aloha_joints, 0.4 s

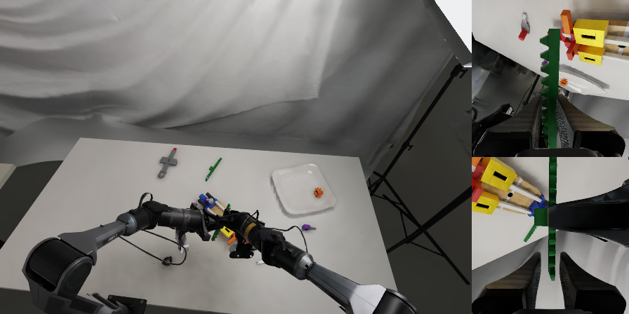R joints 49 83 -48 -66 8 -70, 289 -6 197, 62 53 -57, -21 82 53, 20. L joints -20 93 -44 -87 44 -85, 273 27 160, 20 -84 -51, 81 43 -39, 16. Camera -70 -37 919, 64 3 -77, 9 -100 3
[-0.347, 1.620, -0.760, -1.512, 0.774, -1.489, 0.16, 0.852, 1.454, -0.835, -1.145, 0.139, -1.218, 0.20]

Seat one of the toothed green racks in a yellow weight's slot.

[-0.347, 1.620, -0.760, -1.512, 0.774, -1.489, 0.06, 0.809, 1.325, -0.741, -0.699, 0.151, -1.517, 0.56]
